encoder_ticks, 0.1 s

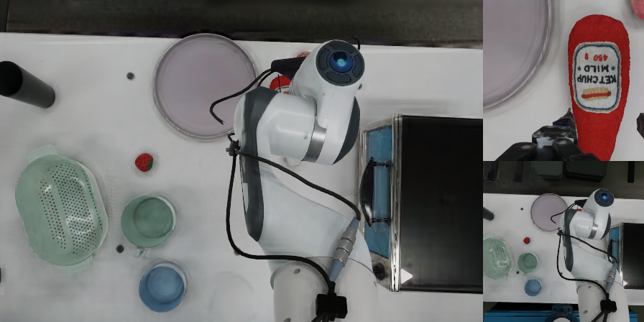R joints -12 37 3 -96 -1 132 -18, 668 -112 112, 0 1 -100, 14 -99 -1, 55. Camera 511 18 1054, 4 -1 -100, 1 -100 1
1907,2471,2077,958,2042,3546,1845,55

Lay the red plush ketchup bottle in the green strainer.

1910,2497,2075,965,2035,3565,1844,85
